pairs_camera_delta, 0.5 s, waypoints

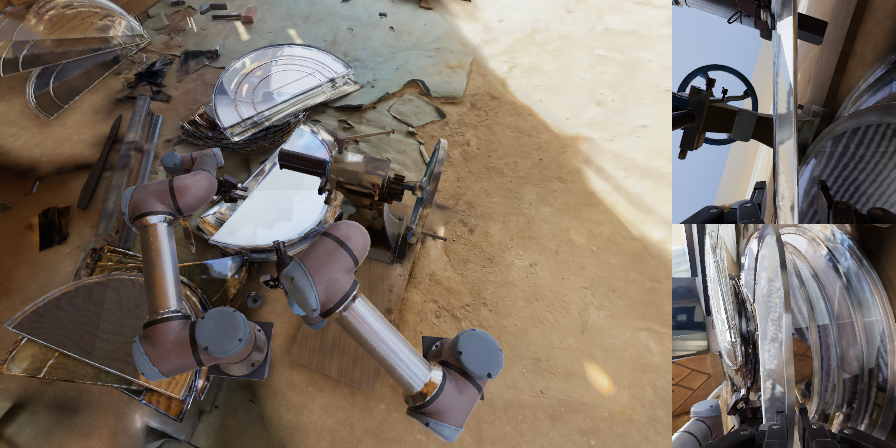R -212 76 1273, -38 -51 77, 0 84 55, 11. L -373 -124 1462, 97 24 -1, -16 68 71, 43. Camera 1357, 2 -50 -87

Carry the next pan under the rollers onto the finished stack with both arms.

R: position x=+0 y=+0 z=+0 rotation rx=-0.1 ry=+0.0 rz=+0.1 grip=-11 | L: position x=+40 y=+12 z=+1 rotation rx=-0.1 ry=+0.0 rz=+0.0 grip=+1
